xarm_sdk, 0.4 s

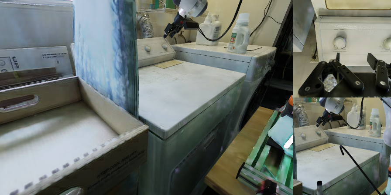R 763 -194 181, 66 3 -75, -3 100 1, 68. Camera 55 628 258, 67 -59 -46, -66 -75 0
arm.set_servo_cartesian([763.0, -194.2, 180.8, 179.2, 41.4, -178.6])
arm.set_gripper_position(657)

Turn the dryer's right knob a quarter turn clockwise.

arm.set_servo_cartesian([763.8, -197.1, 176.6, 179.8, 41.3, -178.0])
arm.set_gripper_position(659)
